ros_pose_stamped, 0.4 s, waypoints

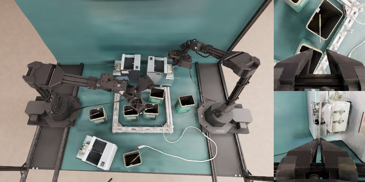R 337 -225 94, -3 27 -96, 5 96 26, 1. L -2 -7 194, 1 -37 -93, -83 -53 20, 24. Camera -315 4 979, 45 1 -89, 4 -100 1
right_pose: {position: {x: 0.3370, y: -0.2245, z: 0.0944}, orientation: {x: -0.024, y: -0.991, z: -0.134, w: 0.018}}
right_gripper: {position: 0.0010}
left_pose: {position: {x: -0.0023, y: -0.0074, z: 0.1941}, orientation: {x: 0.869, y: -0.457, z: 0.095, w: 0.166}}
left_gripper: {position: 0.0238}

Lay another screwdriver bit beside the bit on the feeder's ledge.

right_pose: {position: {x: 0.3343, y: -0.2220, z: 0.0924}, orientation: {x: -0.019, y: -0.991, z: -0.132, w: 0.022}}
right_gripper: {position: 0.0000}
left_pose: {position: {x: -0.0022, y: -0.0076, z: 0.1940}, orientation: {x: 0.869, y: -0.457, z: 0.095, w: 0.165}}
left_gripper: {position: 0.0233}
